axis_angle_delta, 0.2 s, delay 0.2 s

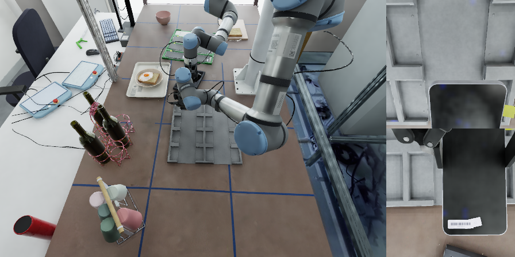R 422 149 99, -1 0 -100, 100 -1 -1, 7. L 444 279 86, -1 -35 -94, 100 -1 0, 76. Camera 369 1127 995, 3 -58 -82, -100 -4 -1

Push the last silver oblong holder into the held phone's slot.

right position: 1.2 -6.1 -2.9; rotation: -0.01 -0.17 0.99 3.6; gripper: 1.3
left position: 0.0 0.0 0.0; rotation: 0.08 0.15 -0.99 0.1; gripper: 3.6
